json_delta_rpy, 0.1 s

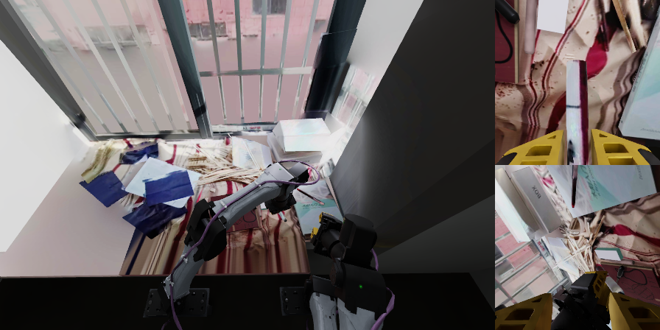R 180 -242 229, 76 2 -65, -61 37 -70, 35. L 283 -133 131, 10 -7 -99, 32 -94 9, 14. Camera -54 -26 821, 63 1 -78, -1 -100 -2

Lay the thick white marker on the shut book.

{"right": {"position": {"x": -3.5, "y": -8.2, "z": 4.5}, "rotation": {"roll": -0.8, "pitch": 0.2, "yaw": -2.1}}, "left": {"position": {"x": -1.1, "y": -4.7, "z": 0.5}, "rotation": {"roll": -0.1, "pitch": -0.6, "yaw": -1.8}, "grip": 0.09}}
